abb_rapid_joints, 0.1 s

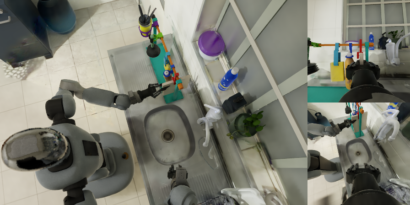R joints -92 -51 50 103 86 -26 -48, 454 -190 305, 14 40 -91, 94 -34 0, 27. L joints 79 -52 -13 -112 -27 -11 -31, 569 267 221, 98 3 18, 3 -100 0, 17. Camera 347 -166 1444, 8 28 -96, 96 -29 0
T_ROB_R: MoveAbsJ [-92.0,-51.1,49.9,103.3,85.5,-25.5,-48.5], vmax, fine, tool0;
T_ROB_R: g_MoveTo 26.8;
T_ROB_L: MoveAbsJ [78.9,-51.7,-13.3,-111.6,-26.7,-10.9,-30.6], vmax, fine, tool0;
T_ROB_L: g_MoveTo 17.3;

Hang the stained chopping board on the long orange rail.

T_ROB_R: g_MoveTo 27.7;
T_ROB_L: MoveAbsJ [79.0,-52.1,-12.8,-110.6,-26.4,-11.6,-30.4], vmax, fine, tool0;
T_ROB_L: g_MoveTo 0.0;
